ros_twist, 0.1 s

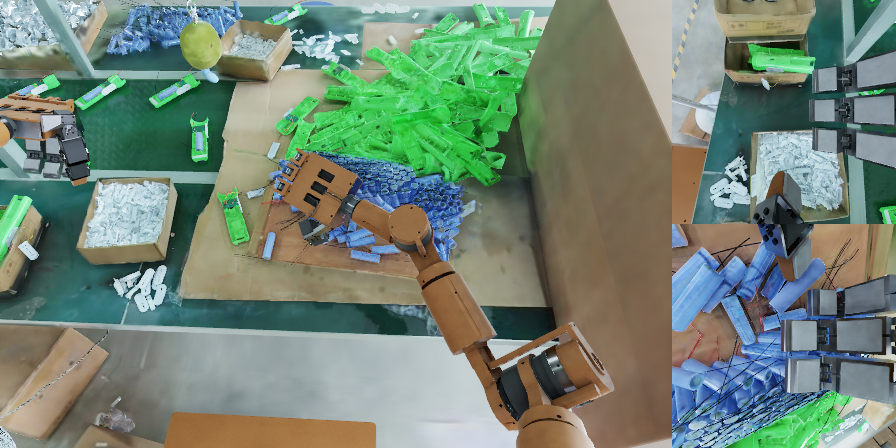R 642 -133 56, 14 -32 -94, -99 -7 -13, 5, tips -137 -59 124, -129 -88 114, -80 -92 108, -59 -117 96. L 612 371 219, -56 0 -83, 44 84 -31, 48, tips -136 59 129, -144 116 128, -118 141 128, -92 165 116. Camera 65 -226 884, 56 5 -83, 5 -100 -3

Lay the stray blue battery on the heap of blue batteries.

right_twist: {linear: {x: 0.006, y: 0.000, z: -0.010}, angular: {x: 0.00, y: 0.00, z: 0.00}}
right_gripper: {position: 0.004}
right_thumb: {thumb_x: 0.000, thumb_y: 0.000, thumb_z: 0.000}
right_index: {index_x: 0.000, index_y: 0.000, index_z: 0.000}
right_middle: {middle_x: 0.000, middle_y: 0.000, middle_z: 0.000}
right_ring: {ring_x: 0.000, ring_y: 0.000, ring_z: 0.000}
left_twist: {linear: {x: 0.000, y: 0.000, z: 0.000}, angular: {x: 0.00, y: 0.00, z: 0.00}}
left_gripper: {position: 0.048}
left_thumb: {thumb_x: 0.000, thumb_y: 0.000, thumb_z: 0.000}
left_index: {index_x: 0.000, index_y: 0.000, index_z: 0.000}
left_middle: {middle_x: 0.000, middle_y: 0.000, middle_z: 0.000}
left_ring: {ring_x: 0.000, ring_y: 0.000, ring_z: 0.000}
